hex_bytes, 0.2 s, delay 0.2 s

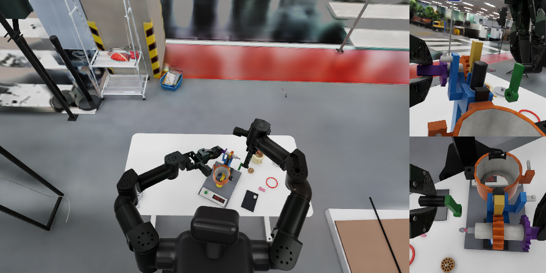R 257 1159 591, -17 93 -34, 43 38 82, 17. L 125 1184 702, 80 34 50, -18 92 -35, 16. Camera 1399, 2 83 56, 100 -2 0

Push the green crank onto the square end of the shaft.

8048577887837EC808FFF800800800800800800FFF
